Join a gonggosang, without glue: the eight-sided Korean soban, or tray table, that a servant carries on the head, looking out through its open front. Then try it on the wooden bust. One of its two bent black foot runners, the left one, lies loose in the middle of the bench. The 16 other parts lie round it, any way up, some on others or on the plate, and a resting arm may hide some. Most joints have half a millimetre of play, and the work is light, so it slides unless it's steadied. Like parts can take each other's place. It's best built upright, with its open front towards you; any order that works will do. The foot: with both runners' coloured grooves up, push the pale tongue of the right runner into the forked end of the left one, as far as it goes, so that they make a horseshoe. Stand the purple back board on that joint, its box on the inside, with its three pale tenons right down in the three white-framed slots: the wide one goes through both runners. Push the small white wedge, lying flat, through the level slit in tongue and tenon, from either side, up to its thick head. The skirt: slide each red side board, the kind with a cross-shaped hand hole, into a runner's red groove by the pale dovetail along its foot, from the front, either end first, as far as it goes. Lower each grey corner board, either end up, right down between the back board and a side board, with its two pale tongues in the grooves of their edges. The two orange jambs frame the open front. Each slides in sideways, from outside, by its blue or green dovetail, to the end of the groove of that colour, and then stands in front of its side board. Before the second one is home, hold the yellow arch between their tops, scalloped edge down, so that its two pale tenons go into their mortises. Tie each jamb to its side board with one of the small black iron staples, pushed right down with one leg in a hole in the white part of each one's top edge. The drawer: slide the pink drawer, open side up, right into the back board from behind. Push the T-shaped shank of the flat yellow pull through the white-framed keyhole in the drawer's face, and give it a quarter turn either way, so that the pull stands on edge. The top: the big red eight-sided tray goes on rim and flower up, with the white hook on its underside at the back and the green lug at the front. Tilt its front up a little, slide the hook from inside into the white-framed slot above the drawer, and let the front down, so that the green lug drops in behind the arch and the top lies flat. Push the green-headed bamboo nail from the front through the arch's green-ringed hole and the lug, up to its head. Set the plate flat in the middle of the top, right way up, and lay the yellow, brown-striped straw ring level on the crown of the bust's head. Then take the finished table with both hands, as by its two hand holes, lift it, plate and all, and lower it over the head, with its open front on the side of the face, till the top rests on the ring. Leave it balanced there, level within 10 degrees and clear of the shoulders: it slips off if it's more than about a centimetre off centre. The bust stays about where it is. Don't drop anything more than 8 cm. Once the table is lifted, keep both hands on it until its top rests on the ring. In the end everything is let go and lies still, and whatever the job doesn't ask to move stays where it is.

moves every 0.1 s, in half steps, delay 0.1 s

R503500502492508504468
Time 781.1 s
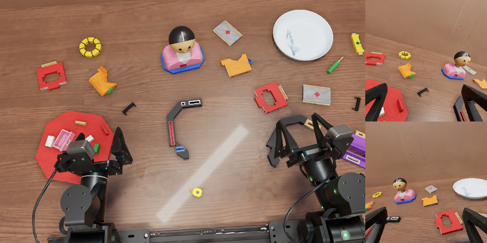C571 R562664307470500595594520529093 L451669301501512599596473502093

R505498504484516508468
R511494509477526513485
R521472512481538518500
R530468516482546519500
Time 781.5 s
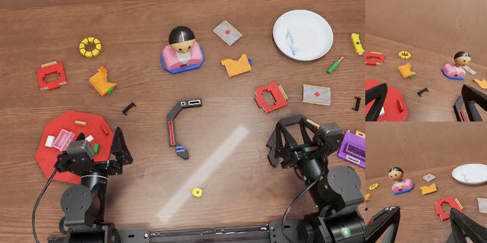C571 R560671307473515595594524523062 L451669301501512599596473502093

R536474519481550521500
R539478521481550521500
R535478523483550522500
R529478525481548523500
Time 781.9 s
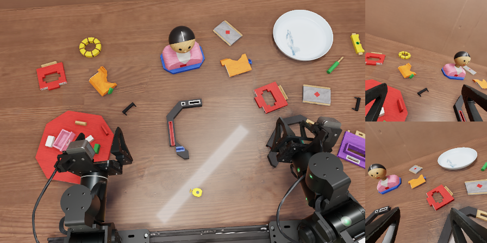C571 R562674309488530595596529502062 L451669301501512599596473502093

R526480526483546525500
R526480528484548526500
R525482530486548524500
R517486534484544526500
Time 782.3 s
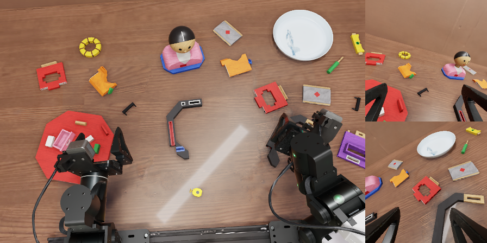C571 R565679311508551586591531473062 L451669301501512599596473502093

R508490535485540529500
R508492535486540527500
R507494536484540526500
R505496535484540526500
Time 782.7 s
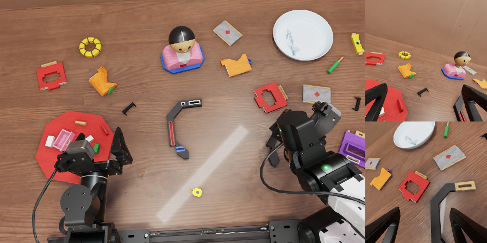C571 R567684314520567572581530450062 L451669301501512599596473502093

R504498537484540526500
R504500537484540526500
R503502538483540525500
R503502538481538523500
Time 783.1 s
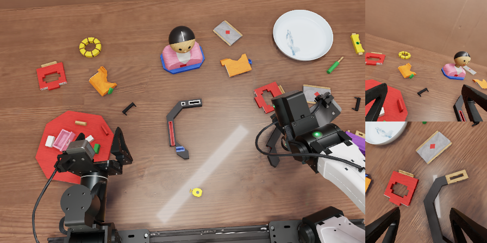C571 R570689316527580554567524430062 L451669301501512599596473502093

R500502538483538522500
R499502537483538522500
R500504536483538522500
R500504536482538519500
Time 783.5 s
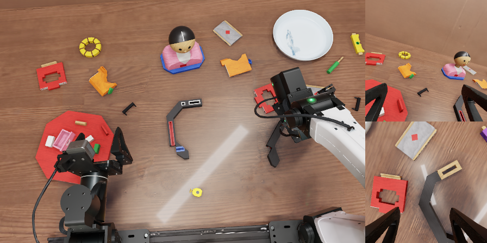C571 R571693319529590532551514415062 L451669301501512599596473502093

R499506533482538519500
R498502532486534517500
R498498529490530515500
R497496523498520509500
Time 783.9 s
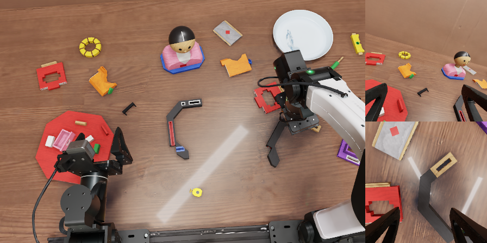C571 R572697320527596512534503406062 L451669301501512599596473502093

R499496520503512505500
R504498514504506501500
R507500511503504500500
R509504507501502498500
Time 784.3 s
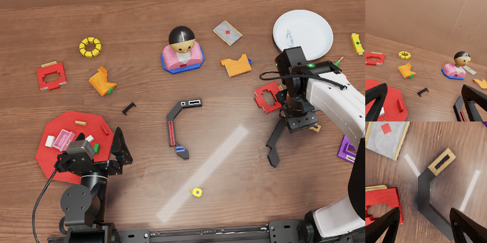C571 R572698321525597508529501404062 L451669301501512599596473502093

R509504505
R508502506
R506502505
R505502504
